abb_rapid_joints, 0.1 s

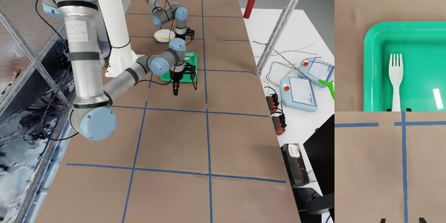R joints 44 -84 119 -91 119 57, 404 -371 160, 0 -1 -100, 0 -100 1, 47. L joints -28 -128 -94 -90 -109 -71, 404 115 67, 0 1 -100, 0 -100 -1, 23. Camera 435 -1116 982, -7 58 -81, 100 9 -2
T_ROB_R: MoveAbsJ [44.3,-83.5,119.2,-90.6,118.5,56.8], vmax, fine, tool0;
T_ROB_R: g_MoveTo 46.6;
T_ROB_L: MoveAbsJ [-28.0,-127.8,-94.0,-90.3,-109.3,-70.9], vmax, fine, tool0;
T_ROB_L: g_MoveTo 23.3;

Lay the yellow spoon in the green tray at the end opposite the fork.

T_ROB_R: g_MoveTo 46.3;
T_ROB_L: MoveAbsJ [-28.8,-127.9,-97.1,-86.9,-109.9,-70.2], vmax, fine, tool0;
T_ROB_L: g_MoveTo 23.5;
